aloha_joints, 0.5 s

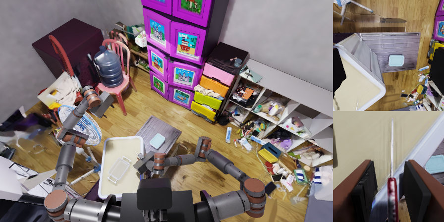R joints -35 105 25 -98 15 99 52, 310 118 378, 51 43 -74, 64 -76 0, 23. L joints -160 -69 129 -91 -57 121 -114, 571 313 552, 20 -7 -98, 80 -57 20, 71. Camera -94 -34 1548, 54 -2 -84, -5 -100 0
[-2.796, -1.197, 2.249, -1.590, -0.997, 2.105, -1.993, 0.98, -0.612, 1.837, 0.429, -1.703, 0.270, 1.723, 0.906, 0.32]

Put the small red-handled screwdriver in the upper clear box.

[-2.796, -1.197, 2.249, -1.590, -0.997, 2.105, -1.993, 0.99, -0.603, 1.833, 0.417, -1.694, 0.281, 1.714, 0.924, 0.33]
